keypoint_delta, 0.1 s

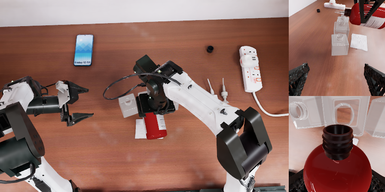R 17 785 271, -16 98 -8, 96 17 20, 65. L -205 777 305, 88 42 21, 24 -1 -97, 86. Camera 899, -1 92 39, 100 1 0

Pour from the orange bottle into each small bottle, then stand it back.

R496495520508495476487496469 L500500500501500496499500504
